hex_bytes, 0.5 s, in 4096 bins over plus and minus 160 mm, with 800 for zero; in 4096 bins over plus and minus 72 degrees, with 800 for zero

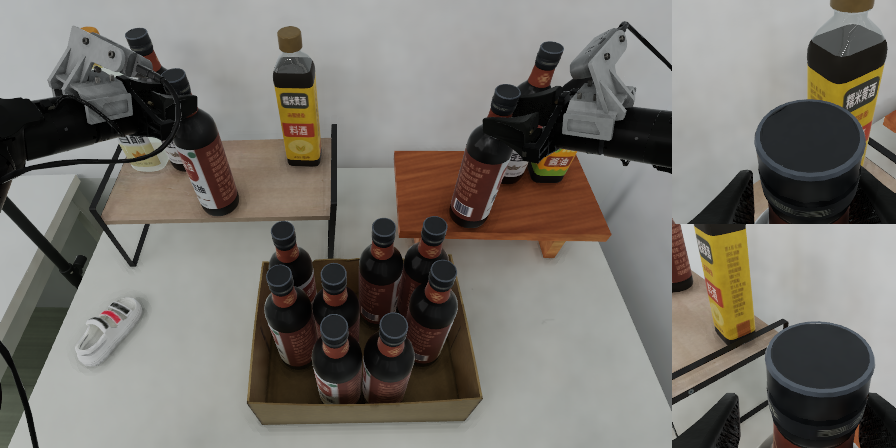R 209 373 462, -73 30 62, 65 1 76, 50. L -224 345 483, 57 35 75, 80 0 -61, 40. Camera 708, -3 79 61, 100 4 0

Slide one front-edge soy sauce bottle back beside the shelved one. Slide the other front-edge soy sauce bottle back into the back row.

88D7F37D679A826812DDA94B7CC72C97387B7B4DC0
